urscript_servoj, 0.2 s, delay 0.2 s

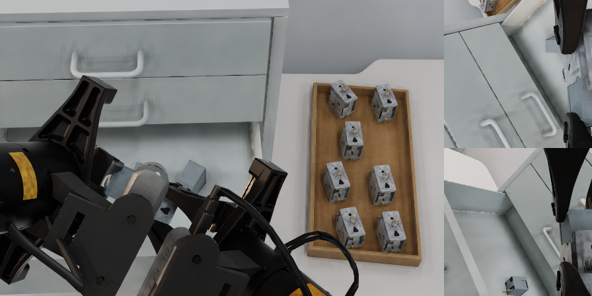R joints 55 91 -43 33 -32 -70, 293 34 288, 74 63 -24, 59 -44 67, 26. L joints -43 82 -64 8 38 85, 317 87 303, 58 -32 -75, -59 46 -66, 19. Camera -1 -3 765, 60 -1 -80, -1 -100 1
servoj([0.9567, 1.5827, -0.7530, 0.5681, -0.5638, -1.2186]) # right
rq_move(190) # right
servoj([-0.7502, 1.4357, -1.1248, 0.1418, 0.6618, 1.4770]) # left
rq_move(206) # left

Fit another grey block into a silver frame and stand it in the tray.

servoj([0.9564, 1.5836, -0.7497, 0.5616, -0.5607, -1.2123]) # right
rq_move(255) # right
servoj([-0.7627, 1.4113, -1.0954, 0.1504, 0.6530, 1.4552]) # left
rq_move(255) # left
